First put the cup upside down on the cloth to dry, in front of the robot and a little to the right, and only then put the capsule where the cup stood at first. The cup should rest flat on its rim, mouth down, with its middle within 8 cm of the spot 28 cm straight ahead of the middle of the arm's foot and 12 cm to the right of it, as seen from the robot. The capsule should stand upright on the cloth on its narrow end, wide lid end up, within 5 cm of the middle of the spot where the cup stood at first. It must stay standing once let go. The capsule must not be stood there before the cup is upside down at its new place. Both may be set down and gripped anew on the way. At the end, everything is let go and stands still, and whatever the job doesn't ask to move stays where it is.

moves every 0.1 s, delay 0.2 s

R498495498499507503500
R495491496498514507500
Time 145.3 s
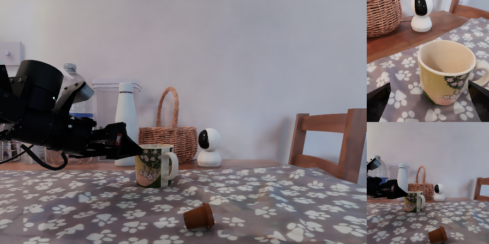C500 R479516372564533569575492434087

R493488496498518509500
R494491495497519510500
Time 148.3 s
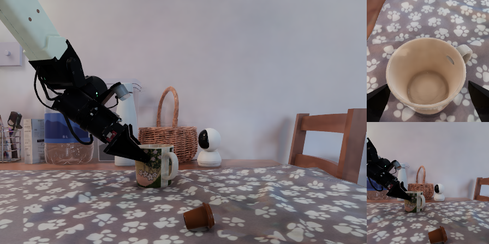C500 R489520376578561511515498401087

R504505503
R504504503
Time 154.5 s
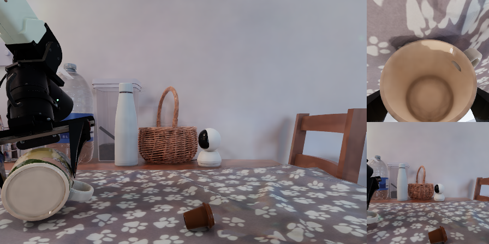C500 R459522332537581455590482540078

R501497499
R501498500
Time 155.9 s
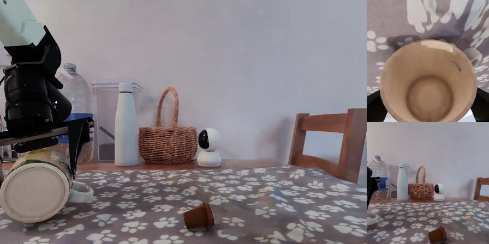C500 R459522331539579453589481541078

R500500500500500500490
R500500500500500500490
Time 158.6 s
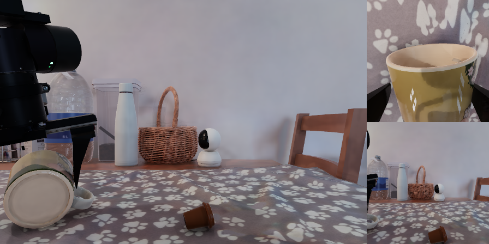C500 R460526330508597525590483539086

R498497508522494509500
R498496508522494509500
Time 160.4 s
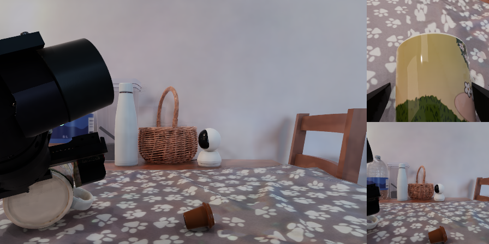C500 R459525332475555580590482541086

hold
R500500500500500500460
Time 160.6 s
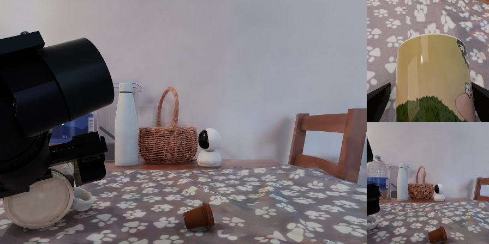C500 R459525332475555580590482541086

R500500500500500501460
R499501500500500501460
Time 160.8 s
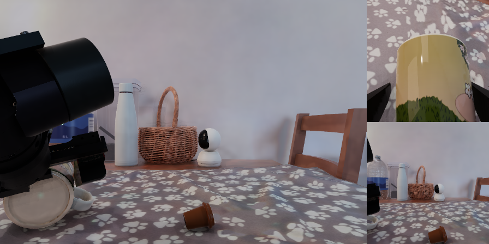C500 R459524332475554580589481541077

R499501500500500501460
R499500500500500501460
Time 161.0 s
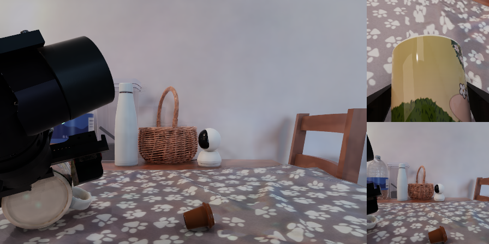C500 R459524332475554580589481541077

R499498499
R499494500
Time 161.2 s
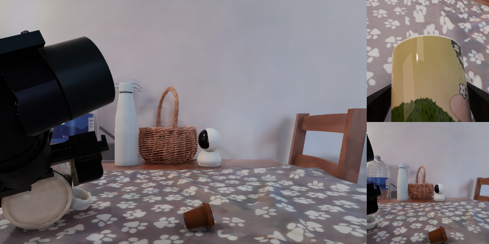C500 R459524332475554580589481541077

R499493500
R501491501494501497490
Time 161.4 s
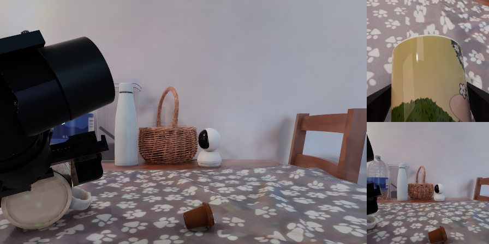C500 R458524332474554580590482541077

R504489502488501493490
R504491502490501494490
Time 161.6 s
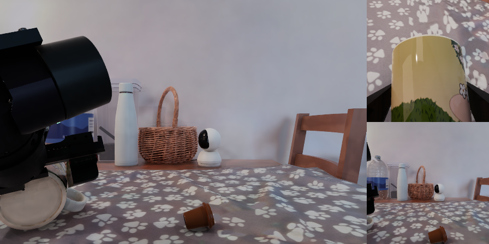C500 R458524331474556578590484541077

R503494500488502495490
R502493500485502494490
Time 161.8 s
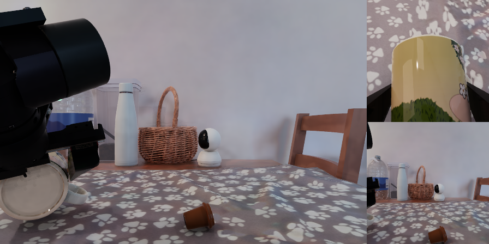C500 R458522331476563574589483542077

R503492502490502495490
R504493501489502495490
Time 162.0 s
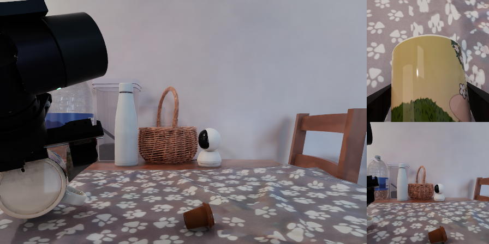C500 R458521331479572566589485544077

R504492501485503493490
R505490502483503491490
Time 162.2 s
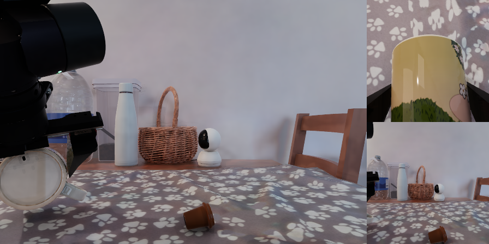C500 R458521331481576562589486544077

R504491501482503491490
R504493500481504492490
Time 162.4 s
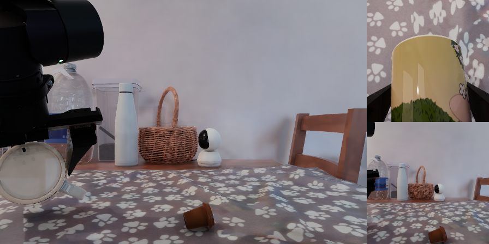C500 R458520331484583554588488545077

R505494500481504492490
R506494499481504491490
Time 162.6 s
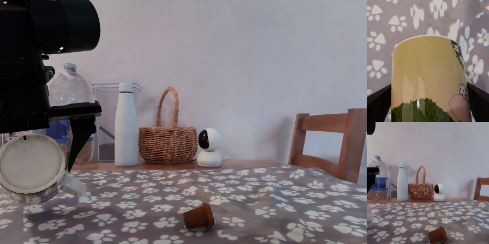C500 R458519331488589543588489546077

R505495499481504491490
R505496499481504491490
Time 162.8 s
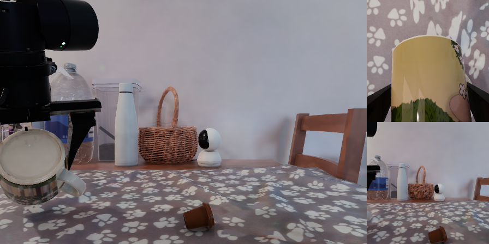C500 R458518330492595532588491547077

R505497499481504490490
R506497498481503490490
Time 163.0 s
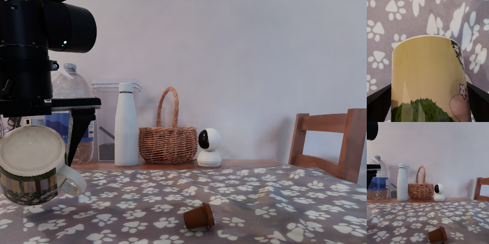C500 R458518330497598520588494547077

R506497498481503490490
R506498497480504490490
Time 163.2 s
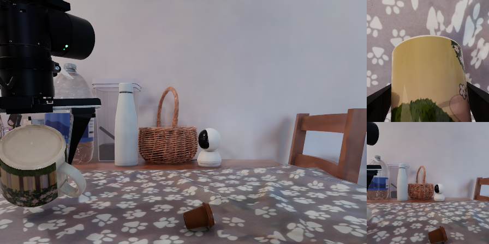C500 R458518331501600508588495547077

R505499497480503489490
R505499497480503489490
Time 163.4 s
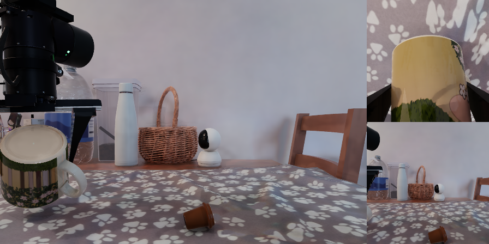C500 R458518331506600495589497546077

R506499496480503489490
R506499496479503489490
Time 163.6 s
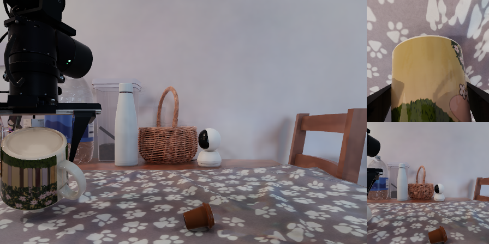C500 R458518331511597480589500546077

R506499495479502489490
R506499494479502489490
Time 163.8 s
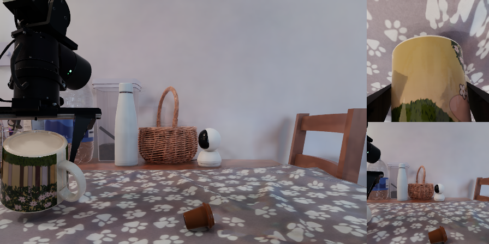C500 R458519331514594468590501544077

R506498494478502488490
R506499494485500491490
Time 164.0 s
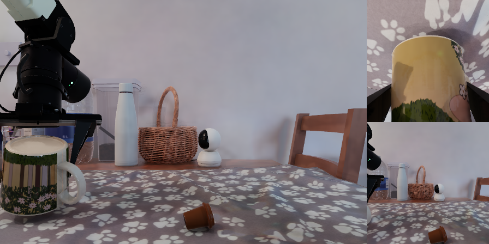C500 R458520331517590460590502543077

R506499494492499494490
R507498495497499495490
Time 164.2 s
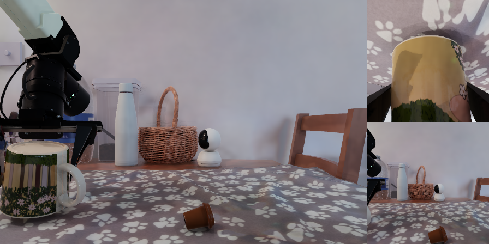C500 R458521331520584450591503541077

R507501495497499496490
R507502497497499496490
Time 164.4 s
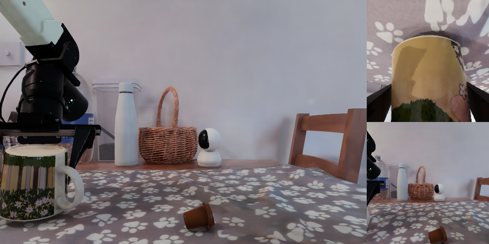C500 R457522331521583448591503541077

R507503498498498496490
R506504498498499496490
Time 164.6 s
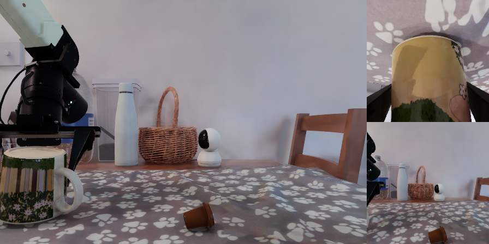C500 R457522330521582447591503541077

R505506499499499497490
R505508500
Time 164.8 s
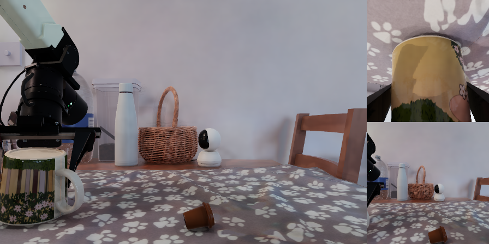C500 R458523330522581446591503541077

R505510500
R500500500500500500490
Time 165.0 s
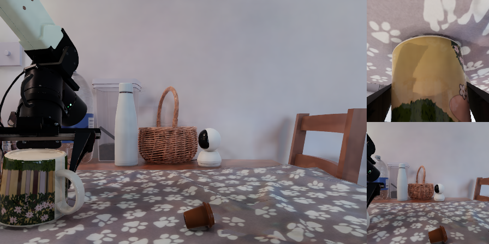C500 R458523329523581446591502542077

R500500500
hold
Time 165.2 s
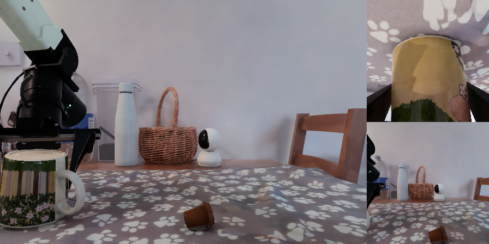C500 R458523329523581446591502542077

hold
R500501500500500500514
R500501500500500500511
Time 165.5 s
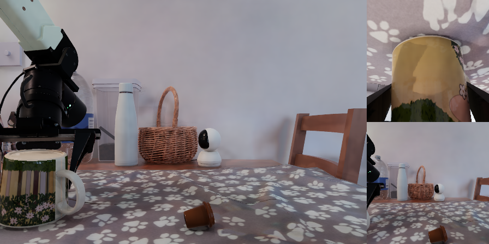C500 R458523329523581446591502542077

R500501500500500500510
R503499500
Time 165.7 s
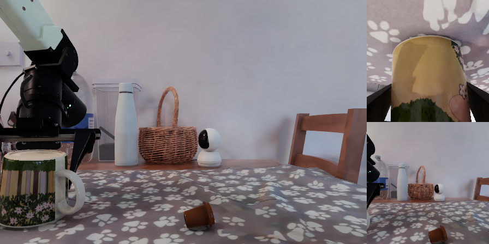C500 R458523329522581446591503542081

R503499500
R503499500
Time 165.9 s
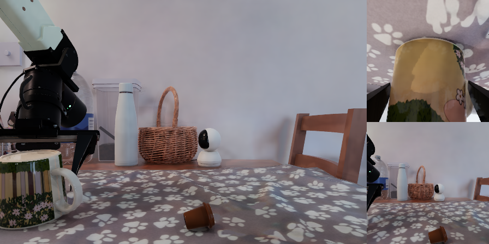C500 R457524329521581446591503541087

R502499499
R500485501505500502500
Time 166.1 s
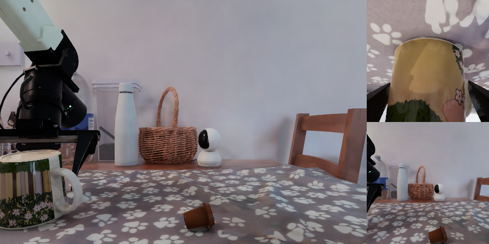C500 R458524329522581446591503542087

R499471503510500504500
R497460505516500507500
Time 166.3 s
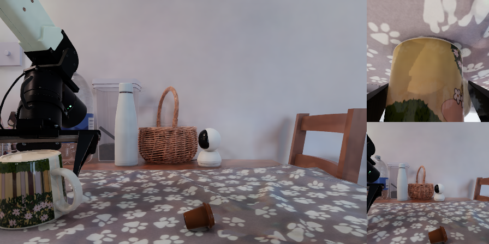C500 R458523329523581447591502542087

R496459504519500510500
R503467504517504508500
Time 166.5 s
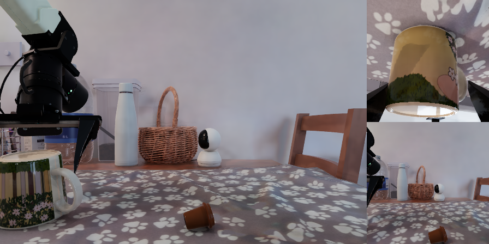C500 R458517330521586453591501542087

R509475504513507506500
R515488505509514504466
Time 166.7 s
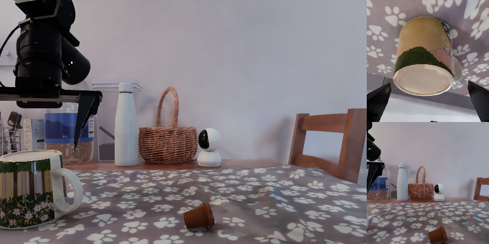C500 R459509331516592464591500541087

R517494505506518502466
R518499504505522501478
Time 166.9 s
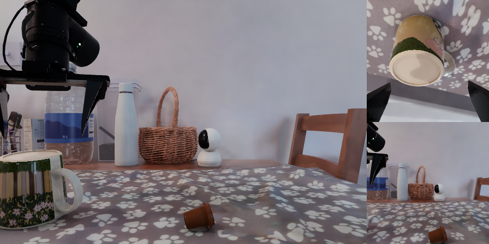C500 R462505332511595471594500533075

R517501504504523501495
R517501504504523501500
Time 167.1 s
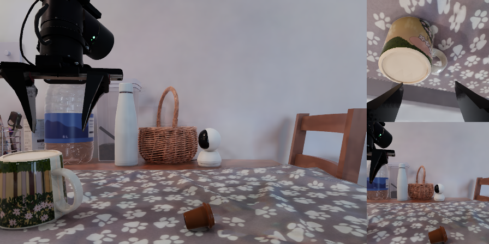C500 R465504332508596472597499524056

R517502504504523500500
R517503504504523500500
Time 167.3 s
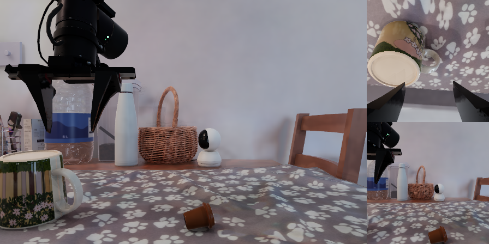C500 R470505333503596473600499506053

R518503504504523500500
R518503503503523501500
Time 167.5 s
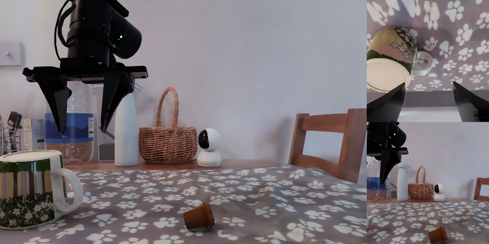C500 R473505333501597475600498496053

R518503503503524501500
R518504502503524501500
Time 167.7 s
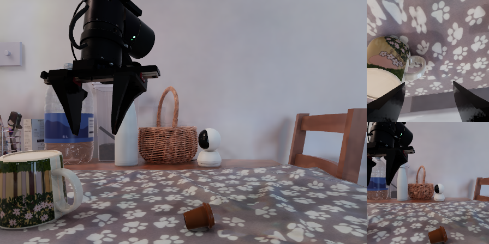C500 R477506333498597476598498482053

R519504502503523500500
R520504501503523500500
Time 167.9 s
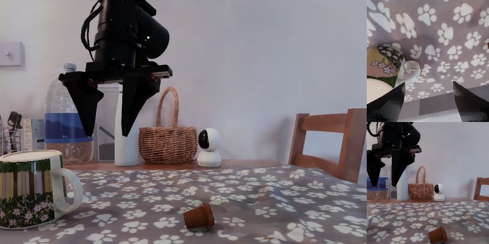C500 R481506333494597478595498467053

R520504501503523501500
R520505500503524501500
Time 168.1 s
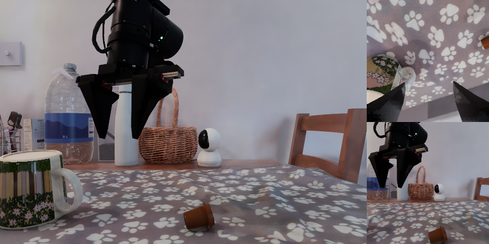C500 R486507333491598481587499451053

R520505499502524501500
R520505499502523501500
